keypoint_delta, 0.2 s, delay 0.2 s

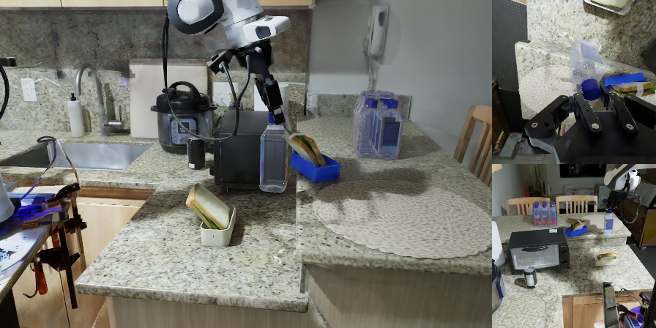R 68 190 856, 33 94 4, -15 2 99, 31. Camera 512, 0 33 94, 100 0 0

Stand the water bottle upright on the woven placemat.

R565495465497500532508498471
